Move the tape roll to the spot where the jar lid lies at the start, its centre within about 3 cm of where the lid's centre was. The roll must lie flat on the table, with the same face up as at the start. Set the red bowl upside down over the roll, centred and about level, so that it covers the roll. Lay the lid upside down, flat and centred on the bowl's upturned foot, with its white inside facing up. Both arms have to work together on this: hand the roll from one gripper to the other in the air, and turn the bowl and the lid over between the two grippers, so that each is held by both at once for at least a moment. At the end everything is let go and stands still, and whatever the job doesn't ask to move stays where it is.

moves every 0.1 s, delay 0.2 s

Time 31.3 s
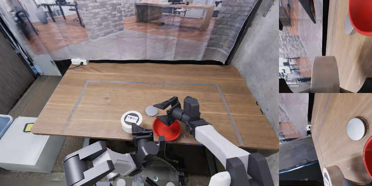C548 R523659360438541567526591468073 L494669349492514599507599487045

R501495501 L517492527498526492490
R500498501 L519491527499528489490
R500498501 L521490526500529487490
R500498501 L523489525502529485490
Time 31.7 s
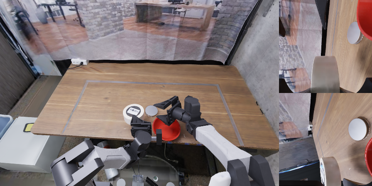C548 R523658360438540567525592469073 L495668358511518598510597480045

R500498501 L524486521503527485490
R500498501 L523483515504523485490
R500498501 L523482512505520486490
R500498501 L521481511506518487490
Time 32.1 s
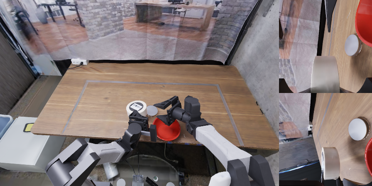C548 R523658360438540567525592469073 L498670366534521592515595473045

R500498501 L518480512506515488490
R500498501 L515479512506513489490
R500498501 L515477511507511489490
R500498501 L515473512508510489490
